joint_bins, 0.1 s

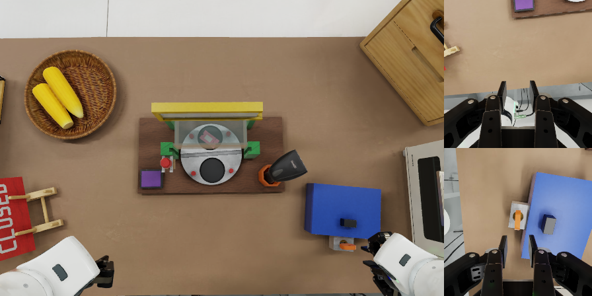R joints -15 -46 21 -153 17 108 -96, 316 -322 174, 0 2 -100, 100 4 0, 30. L joints 8 -39 -22 -130 -14 94 0, 342 264 303, 0 0 -100, -11 -99 0, 35. Camera 484 11 870, 13 1 -99, -1 -100 -1

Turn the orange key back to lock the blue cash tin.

done
